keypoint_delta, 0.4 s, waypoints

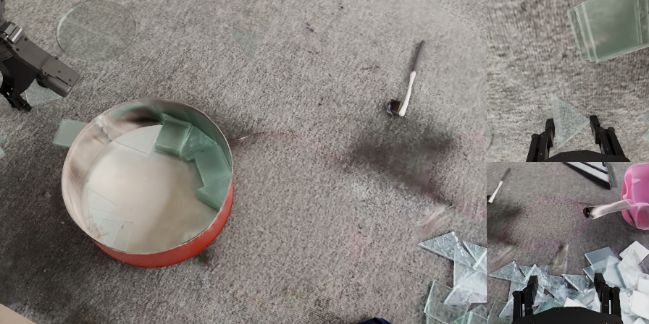R 452 679 148, 17 56 81, 98 2 -21, 72. L -384 813 524, 0 100 1, -43 1 -90, 48. Camera 826, 0 90 43, 100 0 0

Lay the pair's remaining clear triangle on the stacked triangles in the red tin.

L500500500521500543480500457
